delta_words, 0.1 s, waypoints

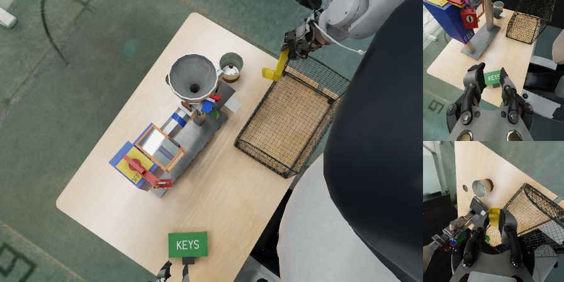R 208 893 445, -42 90 13, 90 43 -9, 21. L -81 867 -130, 14 47 87, 99 0 -16, 29. Camera 1107, 0 98 20, 100 0 0

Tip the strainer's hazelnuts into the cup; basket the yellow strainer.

R right 12 up 4 near 29 tipaway 3 ccw 1 tipright 4 close 21 L right 0 tipnear 1 open 1
